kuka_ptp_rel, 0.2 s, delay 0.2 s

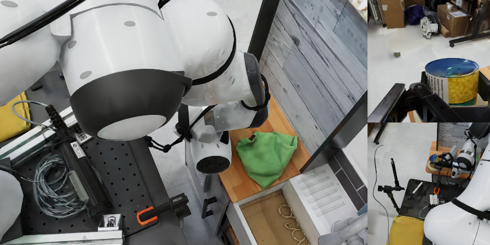R joints -11 61 14 -110 98 127 8, 542 221 80, 28 88 -39, 95 -31 0, 64. Camera 297 -308 923, 16 43 -89, 94 -34 0

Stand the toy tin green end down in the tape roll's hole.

PTP_REL {A1 -0.14, A2 1.46, A3 0.12, A4 1.38, A5 -0.42, A6 -1.22, A7 -0.06}
GRIP(24.5)
